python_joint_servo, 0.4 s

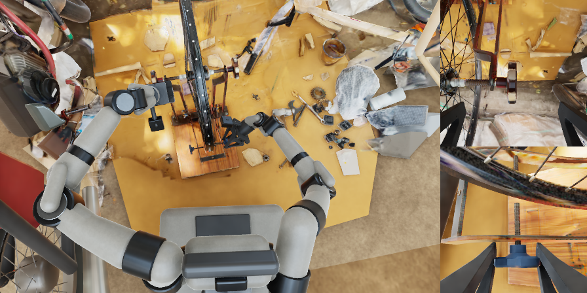R joints -31 27 -39 -77 5 15 -80, 446 -21 172, -33 69 -65, 94 16 -31, 38. L joints -75 60 -59 -101 -49 -39 -54, 523 223 446, 52 8 -85, -17 99 -1, 89. Camera 23 24 1359, 32 -2 -95, -2 -100 1
right.servo_j([-0.536, 0.465, -0.686, -1.337, 0.083, 0.253, -1.398])
right.gripper.move(0.038)
left.servo_j([-1.307, 1.052, -1.033, -1.759, -0.859, -0.684, -0.949])
left.gripper.move(0.089)

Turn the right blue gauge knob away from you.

right.servo_j([-0.561, 0.448, -0.670, -1.305, 0.085, 0.259, -1.435])
right.gripper.move(0.029)
left.gripper.move(0.090)
